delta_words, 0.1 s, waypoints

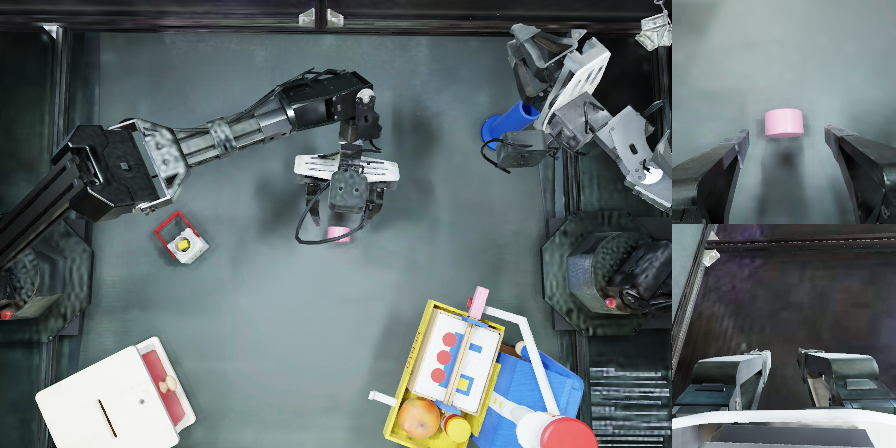R 242 573 289, -54 26 80, -15 -97 21, 22. L 34 785 92, -8 70 -71, -100 -4 7, 61. Camera 835, 4 99 11, 100 -4 0

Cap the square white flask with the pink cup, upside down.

R right 0 tipaway 0 open 1 L right 2 up 3 away 10 ccw 1 tipright 1 open 1
